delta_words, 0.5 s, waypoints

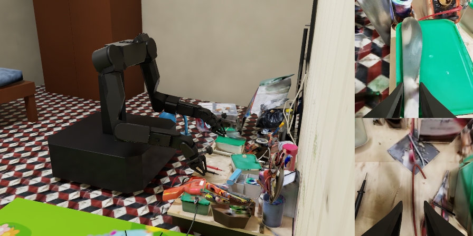R 132 810 1432, 53 83 -20, -35 0 -94, 31. L 291 800 1887, 66 67 -33, -44 0 -90, 24. Base. Camera 878, 0 34 94, 100 0 0

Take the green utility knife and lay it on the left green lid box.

R right 0 close 1 L down 1 near 2 tipaway 1 open 14 B500500500
